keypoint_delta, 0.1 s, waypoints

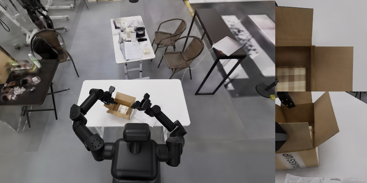R -55 1203 645, -58 76 29, 68 65 -34, 0. L -270 1250 714, 9 97 24, 94 0 -34, 106. Camera 1359, 0 83 57, 100 1 0

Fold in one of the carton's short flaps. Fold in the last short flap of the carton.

R479513521500500502500500502 L499500499506499500498500503
